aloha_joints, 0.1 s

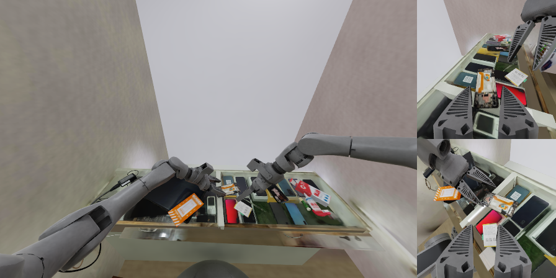R joints 40 -71 -109 -113 87 -50 13, 447 -150 88, 8 47 -88, 69 -66 -29, 69. L joints 22 34 42 -93 -14 33 -50, 532 -48 45, 17 -73 -66, -97 -24 2, 84. Base. Camera 46 26 662, 87 0 -50, 0 -100 0
[0.387, 0.600, 0.735, -1.623, -0.237, 0.578, -0.876, 0.70, 0.704, -1.247, -1.908, -1.972, 1.523, -0.867, 0.231, 0.58, 0.000, 0.000, 0.000]

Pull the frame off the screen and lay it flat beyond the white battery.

[0.387, 0.598, 0.743, -1.624, -0.228, 0.579, -0.870, 0.72, 0.704, -1.247, -1.908, -1.972, 1.523, -0.867, 0.231, 0.58, 0.000, 0.000, 0.000]
